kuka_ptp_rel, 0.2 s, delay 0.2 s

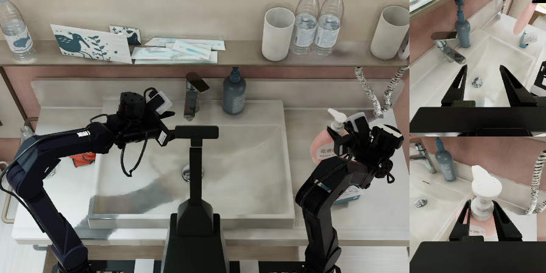R joints -47 70 -34 -25 71 -19, 308 -386 250, 86 41 -30, 44 -90 2, 36. L joints -50 79 -63 2 1 13, 295 54 288, 51 -71 -47, -81 -58 0, 60. Camera -498 -22 1404, 56 0 -83, 0 -100 0

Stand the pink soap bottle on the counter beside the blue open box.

R: PTP_REL {A1 2.17, A2 5.85, A3 7.65, A4 -15.32, A5 -2.09, A6 1.83}
R: GRIP(0.0)
L: GRIP(58.4)
